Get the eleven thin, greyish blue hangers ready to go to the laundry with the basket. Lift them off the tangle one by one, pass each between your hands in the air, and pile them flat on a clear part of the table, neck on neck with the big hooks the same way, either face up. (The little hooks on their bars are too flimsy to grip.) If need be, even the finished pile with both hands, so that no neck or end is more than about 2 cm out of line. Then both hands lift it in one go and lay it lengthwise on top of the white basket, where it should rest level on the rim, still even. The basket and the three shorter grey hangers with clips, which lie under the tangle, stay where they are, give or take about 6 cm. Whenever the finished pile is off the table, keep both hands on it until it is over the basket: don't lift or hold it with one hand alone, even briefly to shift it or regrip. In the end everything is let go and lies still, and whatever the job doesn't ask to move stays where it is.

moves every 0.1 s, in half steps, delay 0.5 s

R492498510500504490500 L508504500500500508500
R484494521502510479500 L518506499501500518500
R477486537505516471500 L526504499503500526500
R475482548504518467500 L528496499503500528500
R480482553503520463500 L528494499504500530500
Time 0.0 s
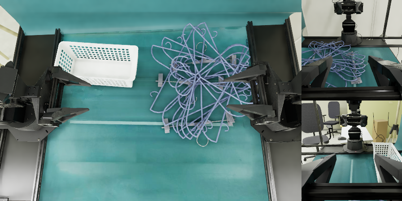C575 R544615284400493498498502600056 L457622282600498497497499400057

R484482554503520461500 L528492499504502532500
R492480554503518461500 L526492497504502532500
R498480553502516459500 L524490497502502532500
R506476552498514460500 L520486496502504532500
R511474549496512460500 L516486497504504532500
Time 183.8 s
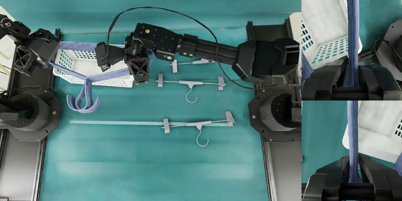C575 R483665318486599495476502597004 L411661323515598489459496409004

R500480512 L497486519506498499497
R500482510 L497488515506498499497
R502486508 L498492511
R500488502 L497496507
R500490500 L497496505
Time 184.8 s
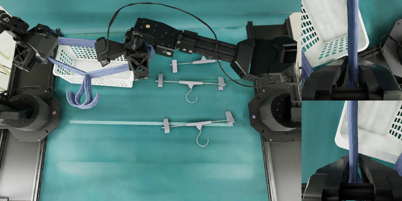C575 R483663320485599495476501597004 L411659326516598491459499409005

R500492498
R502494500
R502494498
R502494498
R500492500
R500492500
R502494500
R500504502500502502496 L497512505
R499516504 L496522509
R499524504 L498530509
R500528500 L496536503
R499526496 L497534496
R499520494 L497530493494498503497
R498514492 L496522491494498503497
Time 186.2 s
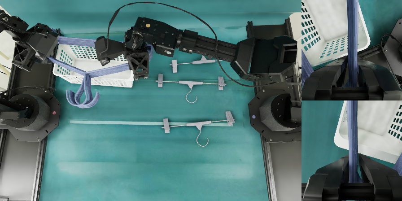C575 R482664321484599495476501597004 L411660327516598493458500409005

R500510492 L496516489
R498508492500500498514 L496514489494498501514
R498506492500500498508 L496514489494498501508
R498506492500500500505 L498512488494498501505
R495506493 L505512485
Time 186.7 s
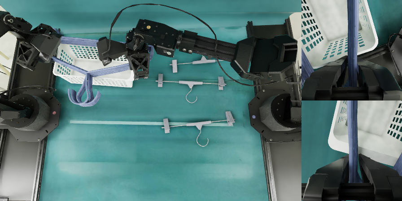C575 R483667322484599496477500597004 L411663329516598494458501409004

R495506493 L508508486
R499504494 L508506490
R499502494 L507504495
R499504494498500500514 L503502495498502500514
R499502494498500500514 L503502495500502500514
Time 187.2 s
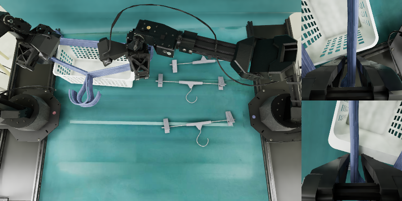C575 R483668322485599496477501597013 L409664329515599493460500409013

R499502496500500500509 L502500498500502500508
hold
R500504502
R500504502 L501498504
R500482502 L498478502
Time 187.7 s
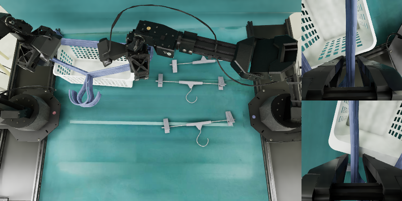C575 R483668322484599495477501597024 L410665328515598491459498409025

R502460502 L498460502
R511434502 L499436506
R512412500 L498424509
R527400501 L494418509
R536394499 L489416508
R549408501 L481424510
R557428501 L477430508
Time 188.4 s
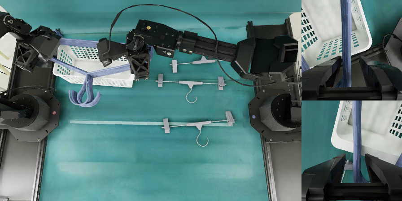C575 R484665321486599495477502597026 L410661327515598490458497409026

R542456504 L481454510
R522474506 L489474508
R509486504 L495488507
R507488505 L498492509
R505488505 L498492509
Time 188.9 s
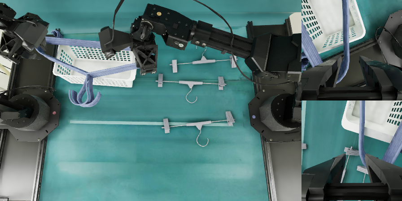C575 R491649320485599495477501597026 L408645327515598490458497409026

R507486505 L498492509
R505490503 L497494507
R502492502 L501498504
hold
hold
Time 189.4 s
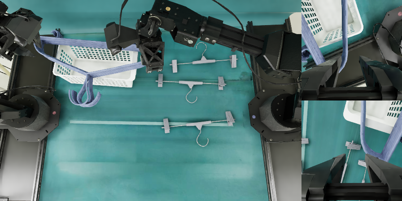C575 R493647320485599496477501597026 L406643327515598491458498409026

hold
hold
hold
hold
hold
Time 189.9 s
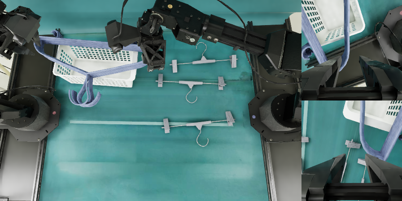C575 R494646320485599495477501597026 L406642328515599492459499409026

hold
hold
hold
hold
hold
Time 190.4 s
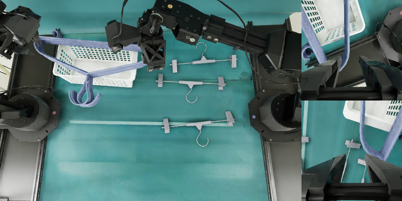C575 R494646320485599495477501597026 L406642328515599492459499409026

hold
hold
hold
hold
hold
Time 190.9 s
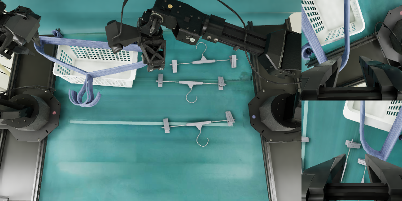C575 R494646320485599495477501597026 L406642328515599492459499409026

done
